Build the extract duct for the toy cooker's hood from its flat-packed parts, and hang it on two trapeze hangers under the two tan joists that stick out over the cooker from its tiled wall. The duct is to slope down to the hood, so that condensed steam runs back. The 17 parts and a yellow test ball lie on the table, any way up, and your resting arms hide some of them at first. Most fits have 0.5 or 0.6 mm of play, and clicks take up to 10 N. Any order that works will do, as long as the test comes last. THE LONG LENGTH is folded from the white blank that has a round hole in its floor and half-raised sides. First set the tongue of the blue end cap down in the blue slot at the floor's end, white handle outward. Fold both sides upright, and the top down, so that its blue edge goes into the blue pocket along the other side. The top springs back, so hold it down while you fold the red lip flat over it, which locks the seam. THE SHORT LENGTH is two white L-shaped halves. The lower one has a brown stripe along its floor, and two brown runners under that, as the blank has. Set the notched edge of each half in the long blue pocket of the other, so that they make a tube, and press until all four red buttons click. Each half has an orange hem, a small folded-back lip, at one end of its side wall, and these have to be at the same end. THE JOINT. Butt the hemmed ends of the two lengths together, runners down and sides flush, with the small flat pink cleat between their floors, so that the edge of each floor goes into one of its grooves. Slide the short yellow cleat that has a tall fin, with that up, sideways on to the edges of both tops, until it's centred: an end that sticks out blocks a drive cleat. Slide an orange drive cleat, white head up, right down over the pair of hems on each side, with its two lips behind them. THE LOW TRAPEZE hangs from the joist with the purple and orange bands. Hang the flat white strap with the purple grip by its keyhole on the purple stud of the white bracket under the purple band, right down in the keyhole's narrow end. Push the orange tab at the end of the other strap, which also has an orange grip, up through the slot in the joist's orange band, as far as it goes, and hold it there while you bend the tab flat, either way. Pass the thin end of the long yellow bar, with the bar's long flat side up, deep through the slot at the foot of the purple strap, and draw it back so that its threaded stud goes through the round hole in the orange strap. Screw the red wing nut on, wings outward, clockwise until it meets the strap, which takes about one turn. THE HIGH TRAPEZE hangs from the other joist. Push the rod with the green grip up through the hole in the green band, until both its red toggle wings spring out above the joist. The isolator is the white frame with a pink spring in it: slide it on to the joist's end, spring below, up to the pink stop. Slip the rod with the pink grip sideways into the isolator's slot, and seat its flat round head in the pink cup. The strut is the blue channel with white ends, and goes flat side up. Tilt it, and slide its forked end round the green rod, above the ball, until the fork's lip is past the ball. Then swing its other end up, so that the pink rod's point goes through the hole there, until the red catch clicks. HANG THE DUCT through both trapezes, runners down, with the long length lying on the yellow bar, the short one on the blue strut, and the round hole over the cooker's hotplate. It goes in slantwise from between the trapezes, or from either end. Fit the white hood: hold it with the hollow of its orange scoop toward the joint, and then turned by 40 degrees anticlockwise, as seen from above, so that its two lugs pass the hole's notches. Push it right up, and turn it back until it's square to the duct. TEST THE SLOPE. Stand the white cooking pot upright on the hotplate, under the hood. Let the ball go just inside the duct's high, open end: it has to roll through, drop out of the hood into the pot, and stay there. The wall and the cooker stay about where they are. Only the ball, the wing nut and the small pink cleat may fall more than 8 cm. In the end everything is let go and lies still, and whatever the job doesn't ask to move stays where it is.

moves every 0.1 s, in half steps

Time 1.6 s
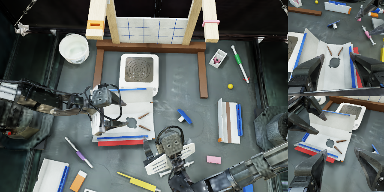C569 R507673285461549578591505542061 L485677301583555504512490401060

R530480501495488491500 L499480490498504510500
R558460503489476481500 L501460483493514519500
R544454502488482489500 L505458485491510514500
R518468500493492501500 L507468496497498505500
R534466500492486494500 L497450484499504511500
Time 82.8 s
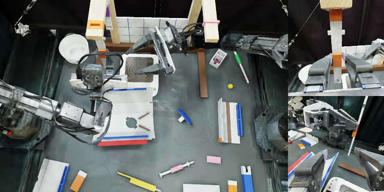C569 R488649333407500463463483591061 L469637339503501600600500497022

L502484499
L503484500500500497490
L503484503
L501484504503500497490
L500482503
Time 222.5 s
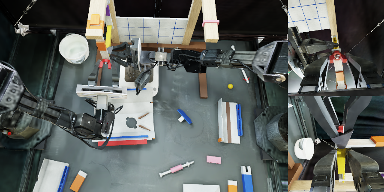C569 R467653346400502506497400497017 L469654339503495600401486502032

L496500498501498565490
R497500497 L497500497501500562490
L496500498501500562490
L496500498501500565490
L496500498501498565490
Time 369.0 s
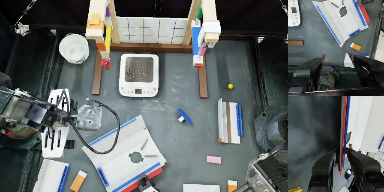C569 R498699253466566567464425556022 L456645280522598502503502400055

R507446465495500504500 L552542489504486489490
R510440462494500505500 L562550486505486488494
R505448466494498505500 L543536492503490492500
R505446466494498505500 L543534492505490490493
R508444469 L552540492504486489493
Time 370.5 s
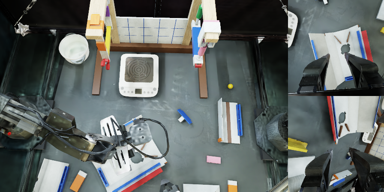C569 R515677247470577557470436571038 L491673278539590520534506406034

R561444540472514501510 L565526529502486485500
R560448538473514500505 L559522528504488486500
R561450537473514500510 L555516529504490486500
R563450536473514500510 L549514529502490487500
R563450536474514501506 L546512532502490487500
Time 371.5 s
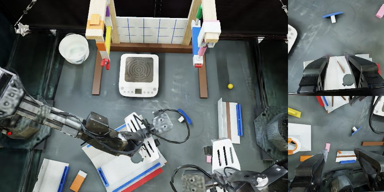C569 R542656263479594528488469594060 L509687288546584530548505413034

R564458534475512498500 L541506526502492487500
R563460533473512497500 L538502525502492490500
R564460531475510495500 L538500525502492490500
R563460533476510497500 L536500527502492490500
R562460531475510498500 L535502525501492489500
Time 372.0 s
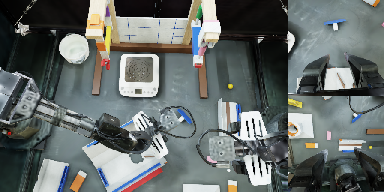C569 R556645271481598512498487599060 L516692292548581534553504416034

R560464530476510497500 L534498524501492489500
R554472525478510496500 L531494521502494490500
R540480518482506494500 L526492517502496493500
R522494507490502495500 L527494519501496492500
R507502499495500497500 L528496520502494490500
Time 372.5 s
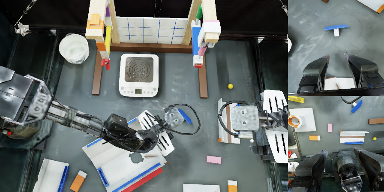C569 R565639276482598502505499600060 L521695295549579537557503418034

R500506494 L530492522502494490500
R498506494 L523486514501496492500
R499508496 L519486513501496492500
R497508497 L520486514502496493500
R496508498 L520486514502496493500
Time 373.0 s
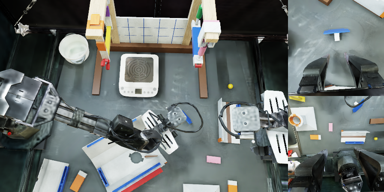C569 R565639275483598500504500600060 L524698297550577539559503419034

R496506498 L520486517502496493500
R499504498 L519486515502496493500
L519486515501496492500
L515482511499496493500
L512478511500498494500
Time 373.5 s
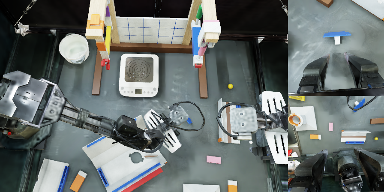C569 R565640275483599500504501600060 L526699298550576540561502420034

L509478508
L508476506
L507476508
L507476508
L507478505
L505478503
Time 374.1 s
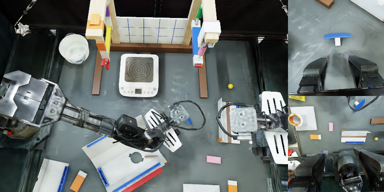C569 R565640275483599500504501600060 L527699299550576541561502421034

L504482502
L504488502
L501494502
L500496500
hold
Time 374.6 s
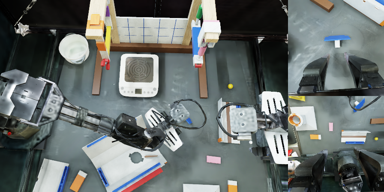C569 R565640275483599500504501600060 L528697299552575541561501421034

hold
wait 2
L512512508
L523522514
L519522513
L518532511
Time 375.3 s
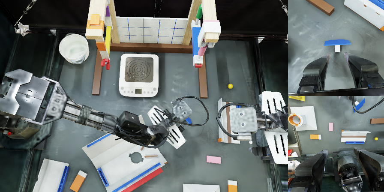C569 R565640275483599500504501600060 L531697301552575541562499421034

L519534510501500504500
L519536510
L511530509
L507528505
L508528503
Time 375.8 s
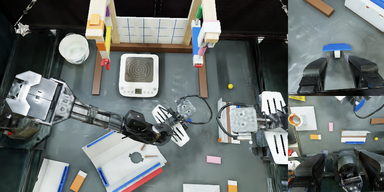C569 R565640275483599500504501600060 L534700303552575541562500422034

L508532506
L508530506
L507530508
L507526505
L503524503
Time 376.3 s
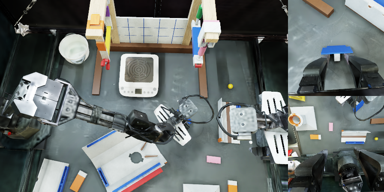C569 R565640275483599500504501600060 L536702304552575541562499422034

L500520503
L500518500
L499516498
L497518500
L496518498
L500512500
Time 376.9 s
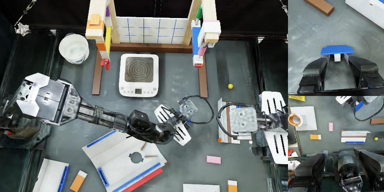C569 R565640275483599500504501600060 L536704305551575541562501422034

L500508500
L500504500
hold
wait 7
L499502498498500501465
L499502498498498501465
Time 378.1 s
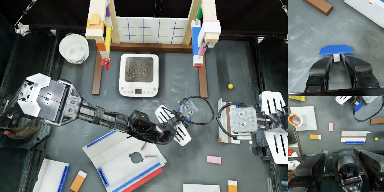C569 R565640275483599500504501600060 L536704304551576540562500421016

L498502501500498500480
L497500503501498502487
L498502501501500502487
L500502503500498500487
hold
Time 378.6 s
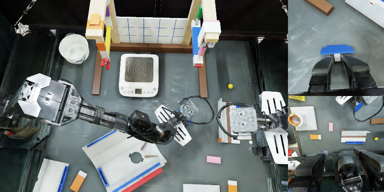C569 R565640275483599500504501600060 L536704305551576541562501422013

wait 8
L497504500
hold
L497474497
L493448495
L480426483498502504490
L471408472494502505490
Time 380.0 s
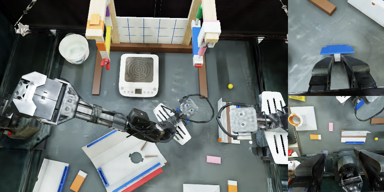C569 R565640275483599500504501600060 L533700305547578541563503422013

L475422471494502502490
L467430462494504505490
L455434454494506508490
L455432457494504505490
L448444452492504507490
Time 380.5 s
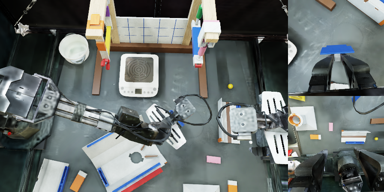C569 R565640275483599500504501600060 L525689298542583538562504422013

L440454446491504511490
L436460447491506514490
R474512491498498504500 L433468444492506515490
R447522482495496510500 L432472443491506514490
R432530477494494511500 L430476444491504514490
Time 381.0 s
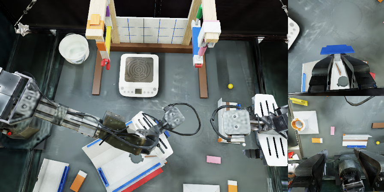C569 R560642273480598498503502600060 L511685288531590532560507420013

R429532477493494514500 L430478444491506514490
R428536478493496514500 L429478445492506515490
R431536478493496514500 L428480448492504515490
R429536479493496514500 L429482445491504514490
R428538481492498515500 L429482445491506514490
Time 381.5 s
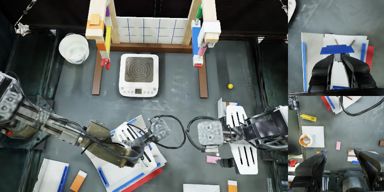C569 R546648269471595493499507600060 L497684278521594526558509419013

R428536481492498515500 L429482445492506515490
R429536482492498515500 L429484445492506515490
R430538484493498517500 L427486447492506515490
R429538485493498517500 L428486448492504515490
R429538485493500519500 L427492447490504516490
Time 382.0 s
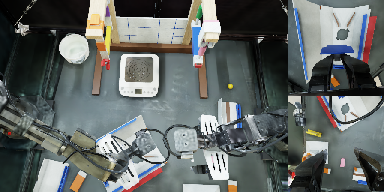C569 R528658264459590487495512599060 L481682266508598519555512417013

R429540488493502519500 L426500448490504516490
R431538491493502519500 L428502451489504515490
R432540492494500518500 L434514454491504514490
R431542497494502521500 L439526457492502512490
R434540497494504521500 L443530459494502511490
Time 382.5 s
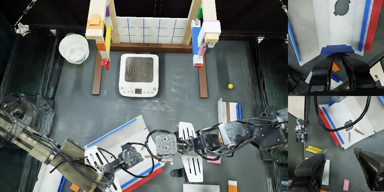C569 R513668262447583484494515599060 L467686257497599513552513415013

R435542501496504522500 L451532465495502510490
R435544504497504524500 L459532472495502510490
R436544508497506524500 L462534478497502508490
R440544513497508524500 L474522485
R441546517500510527500 L484514490
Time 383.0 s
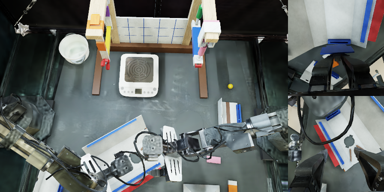C569 R499680263434573484495516599060 L461691252493599510550513414013

R448542519500510524500 L489508496
R456538522500508524500 L492506499
R463532524500508521500 L492504497
R469526522501506520500 L493504498
R479512516502504514500 L493502498
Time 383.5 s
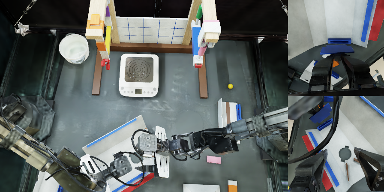C569 R491689267423563489498515599060 L460691252492599510550513415013

R485510513502504511500 L496502498
R486506515501506510500
R488508516501506510500
R489502515501504510500
R492502515501504510500
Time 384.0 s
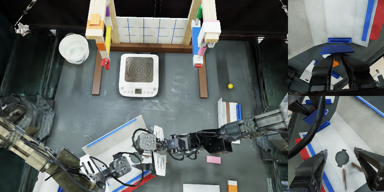C569 R488693269419558492499513599060 L460691251492599511550513414013

R491502514502504509500
R492500512502504509500
R494500511501504507500
R495496510500502506500
R497494505
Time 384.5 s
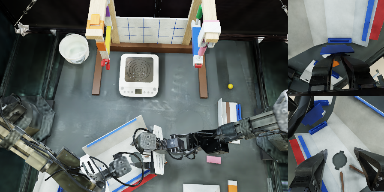C569 R487695271417556494500512599060 L460691251492599511550513414013

R498490504
R500490503
R500490503
R497488503
R500490503
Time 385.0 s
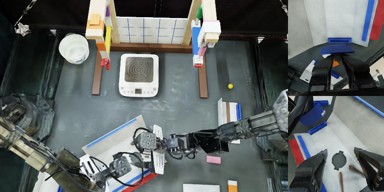C569 R487695271417555494500512599060 L459692251492599511550513414013

R500490500
R498492501
R497490500
R498490501
R499492498
R498492501
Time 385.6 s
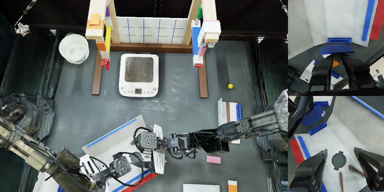C569 R487694271417555494501512599060 L459692251492599511550513414013

R498496501
hold
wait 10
L502504499502500499490
L503508497503500495490
L502514496505502493490
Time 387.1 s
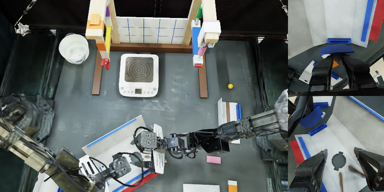C569 R487694271416555494501512599060 L460692251494599511551513415013

L500518497506504492490
L502518499508502493490
L502520499506502495490
L500512500
L500508503
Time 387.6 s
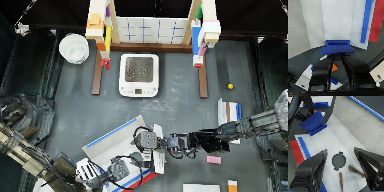C569 R487694271416555494501512599060 L460695250499599515550513415013

L498506501
L498506501
L498506501
L498504501
L498504501
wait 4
L500502500
L500506500500500497490
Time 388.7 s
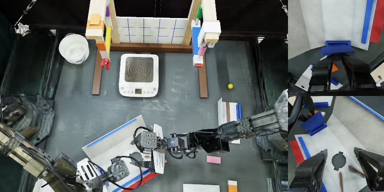C569 R487694271416555494501512599060 L460695251499599515550514415013

L500506500
L500508500
L500508500
L500508500
L502506499
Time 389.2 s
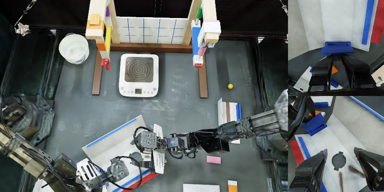C569 R487694271416555494501512599060 L460697251500599515550514415013

L502504496
L505504496
L506502495
L508500493493500495490
L506502498491500492490
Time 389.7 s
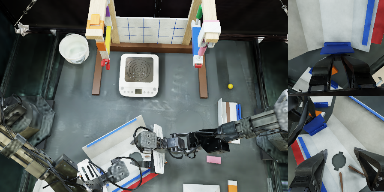C569 R487694271416555494501512599060 L460699250500599515550513414013

L506502498486500491490
L503498500485500492490
L503498503486500493490
L503498503488500492490
L503500503492500497490
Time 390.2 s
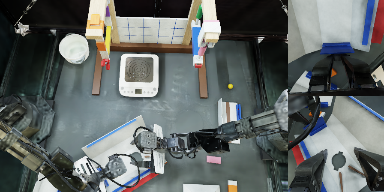C569 R487694271416555494501512599060 L460700250505600507550504414013

L503500503
L503504503
L501506502
L503506503
L503504503
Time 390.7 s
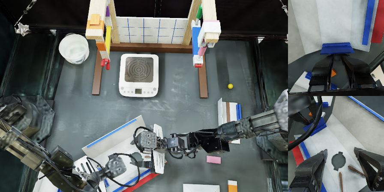C569 R487694271416555494501512599060 L460700250506600505550502414013

L500500500
L500500500
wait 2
L501500502500500500514
L501500502500500500514
L500500503500500500511
L500500503
L501500502
